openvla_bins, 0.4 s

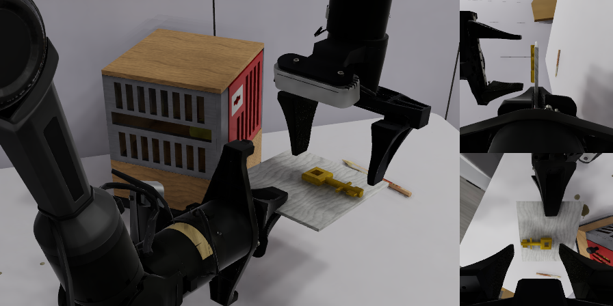R 109 6 699, -9 91 41, -77 -33 55, 83. L 43 47 681, 60 -29 75, -8 91 41, 4. Camera 509, 0 -86 -50

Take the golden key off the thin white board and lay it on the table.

127 135 132 128 128 128 215 128 128 128 128 128 128 0
